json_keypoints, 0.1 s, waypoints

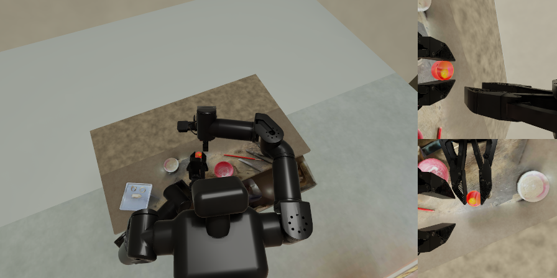R 482 13 118, 1 0 -100, 100 -8 1, 45. L 457 54 66, 91 -8 -42, -9 -100 0, 34. Camera -120 29 1254, 49 -3 -87, -7 -100 -1
{"right": {"points": [481.2, 13.0, 238.1, 449.4, 15.7, 117.9, 514.7, 10.6, 118.4]}, "left": {"points": [347.8, 63.0, 115.6, 454.3, 27.0, 65.7, 458.8, 80.6, 65.8]}}

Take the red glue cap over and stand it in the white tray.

{"right": {"points": [483.4, 11.8, 238.6, 450.4, 13.8, 118.5, 516.6, 8.7, 118.7]}, "left": {"points": [334.9, 80.2, 113.9, 442.5, 61.0, 63.3, 444.2, 80.9, 63.4]}}
